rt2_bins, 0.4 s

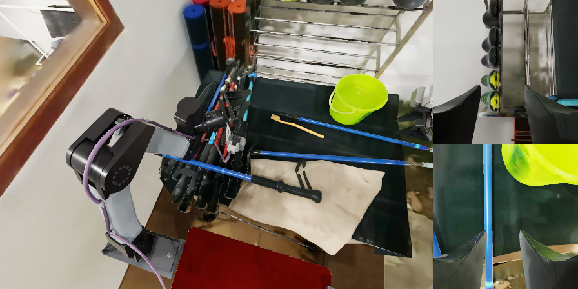R 500 -344 71, 22 71 -67, 97 -11 21, 38. L 468 95 143, 52 -86 0, 1 0 -100, 51. Camera 84 22 644, 39 22 -89, 26 -96 -13

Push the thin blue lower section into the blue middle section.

0 125 129 99 133 143 128 146 128 128 128 128 129 128 109
